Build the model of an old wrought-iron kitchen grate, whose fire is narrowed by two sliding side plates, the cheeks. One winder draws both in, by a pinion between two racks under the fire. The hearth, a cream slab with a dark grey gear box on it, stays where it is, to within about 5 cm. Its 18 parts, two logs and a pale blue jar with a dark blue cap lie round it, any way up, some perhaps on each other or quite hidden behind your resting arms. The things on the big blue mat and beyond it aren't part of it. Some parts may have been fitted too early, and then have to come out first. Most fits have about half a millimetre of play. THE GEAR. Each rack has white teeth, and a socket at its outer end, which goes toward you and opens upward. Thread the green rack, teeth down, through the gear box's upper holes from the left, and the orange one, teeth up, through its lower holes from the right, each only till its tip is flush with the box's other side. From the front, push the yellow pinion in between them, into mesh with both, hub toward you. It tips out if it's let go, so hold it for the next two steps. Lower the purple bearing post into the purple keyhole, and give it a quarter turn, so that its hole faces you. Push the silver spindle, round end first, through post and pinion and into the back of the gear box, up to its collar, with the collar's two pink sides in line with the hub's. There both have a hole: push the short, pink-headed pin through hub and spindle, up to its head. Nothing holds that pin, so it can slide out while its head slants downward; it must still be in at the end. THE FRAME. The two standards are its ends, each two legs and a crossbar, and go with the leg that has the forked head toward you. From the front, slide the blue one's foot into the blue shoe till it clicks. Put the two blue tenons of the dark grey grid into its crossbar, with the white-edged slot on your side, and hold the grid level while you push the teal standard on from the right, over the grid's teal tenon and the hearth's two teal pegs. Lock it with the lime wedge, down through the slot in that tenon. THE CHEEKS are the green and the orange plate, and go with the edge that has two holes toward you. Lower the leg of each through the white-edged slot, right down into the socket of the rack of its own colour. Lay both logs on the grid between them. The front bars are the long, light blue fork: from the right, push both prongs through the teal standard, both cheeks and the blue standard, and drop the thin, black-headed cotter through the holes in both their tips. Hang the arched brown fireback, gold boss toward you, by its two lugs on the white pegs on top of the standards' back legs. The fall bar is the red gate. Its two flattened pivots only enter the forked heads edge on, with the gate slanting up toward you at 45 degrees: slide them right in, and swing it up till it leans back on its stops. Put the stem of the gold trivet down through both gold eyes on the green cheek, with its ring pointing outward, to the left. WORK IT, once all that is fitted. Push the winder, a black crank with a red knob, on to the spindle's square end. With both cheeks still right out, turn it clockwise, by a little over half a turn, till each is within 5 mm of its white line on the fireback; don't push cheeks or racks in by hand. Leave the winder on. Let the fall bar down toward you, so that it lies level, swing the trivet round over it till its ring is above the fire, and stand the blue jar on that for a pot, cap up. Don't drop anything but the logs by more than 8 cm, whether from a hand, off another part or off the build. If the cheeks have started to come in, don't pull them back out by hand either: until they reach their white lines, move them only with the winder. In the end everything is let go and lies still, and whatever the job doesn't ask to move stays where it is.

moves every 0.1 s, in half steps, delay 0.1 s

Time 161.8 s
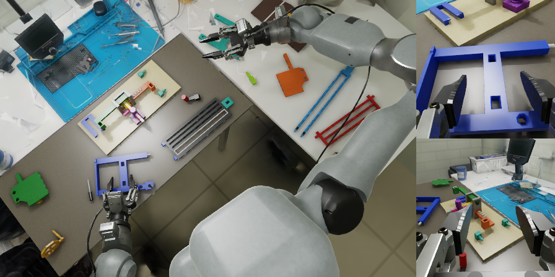C574 R495716377403518484484499599050e616657331 L432761292488552584599502513056e411688149

L492514545
L492512532
L494512526
L493510519
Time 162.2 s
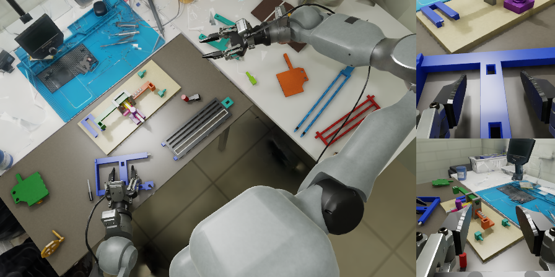C574 R495716377403518484484499599050e616657331 L432764300488551585599501514056e418707148

L494508513
L496504505
hold
hold
